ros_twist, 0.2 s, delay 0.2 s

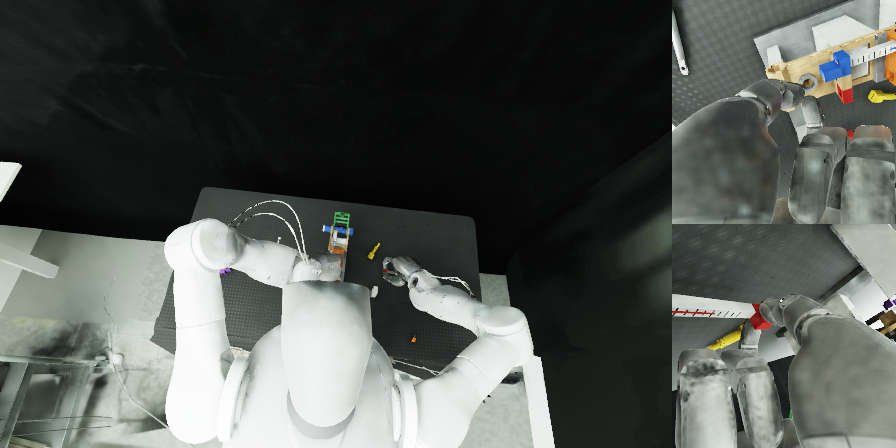R 442 -187 39, 4 49 -87, -100 9 0, 7, tips -38 -89 191, -35 -101 190, -21 -77 97, -3 -80 91, 17 -87 79. L 376 24 145, 26 11 -96, 45 -89 2, 3, tips -39 94 187, -38 102 188, -20 80 100, 0 82 92, 19 85 84. Camera 52 -12 1242, 43 2 -90, 10 -99 2

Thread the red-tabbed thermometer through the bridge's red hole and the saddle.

right_twist: {linear: {x: -0.001, y: 0.000, z: -0.032}, angular: {x: 0.00, y: 0.00, z: 0.00}}
right_gripper: {position: 0.000}
right_thumb: {thumb_x: 0.000, thumb_y: 0.000, thumb_z: 0.000}
right_index: {index_x: 0.000, index_y: 0.000, index_z: 0.000}
right_middle: {middle_x: 0.000, middle_y: 0.000, middle_z: 0.000}
right_ring: {ring_x: 0.000, ring_y: 0.000, ring_z: 0.000}
right_little: {little_x: 0.000, little_y: 0.000, little_z: 0.000}
left_twist: {linear: {x: 0.000, y: 0.000, z: 0.000}, angular: {x: 0.00, y: 0.00, z: 0.00}}
left_gripper: {position: 0.004}
left_thumb: {thumb_x: 0.000, thumb_y: 0.000, thumb_z: 0.000}
left_index: {index_x: 0.000, index_y: 0.000, index_z: 0.000}
left_middle: {middle_x: 0.000, middle_y: 0.000, middle_z: 0.000}
left_ring: {ring_x: 0.000, ring_y: 0.000, ring_z: 0.000}
left_little: {little_x: 0.000, little_y: 0.000, little_z: 0.000}
